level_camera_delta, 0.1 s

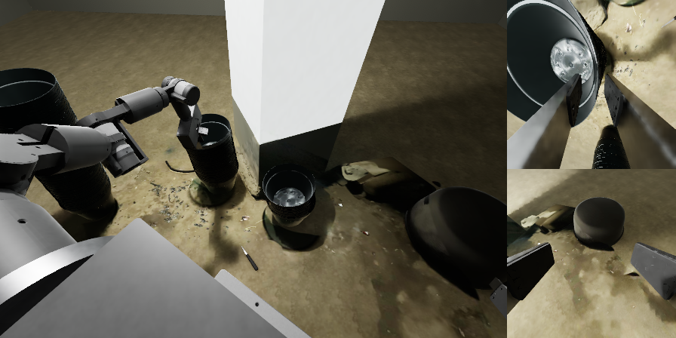R 647 652 144, 44 65 62, 79 4 -61, 86. L -222 686 723, 10 97 20, -5 21 -98, 24. Base. Head 35 50. Camera 1100, 0 76 65, 100 0 0

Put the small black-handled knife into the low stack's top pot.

R500500500 L500487500500501500501 B500500500
